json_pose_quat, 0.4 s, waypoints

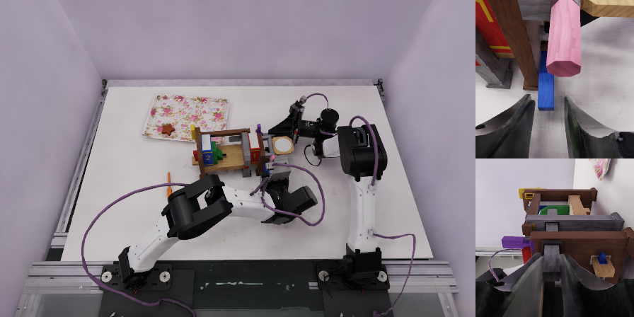R 442 -96 100, 16 99 0, -1 0 -100, 16. L 308 -83 41, 95 17 -25, 17 -98 0, 33. Camera -189 24 952, 53 -1 -85, 0 -100 0
{"right": {"position": [0.442, -0.096, 0.100], "rotation": [0.706, -0.704, 0.063, -0.054], "gripper": 0.016}, "left": {"position": [0.308, -0.083, 0.041], "rotation": [0.053, -0.788, -0.069, -0.609], "gripper": 0.033}}

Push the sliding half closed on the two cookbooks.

{"right": {"gripper": 0.000}, "left": {"gripper": 0.000}}
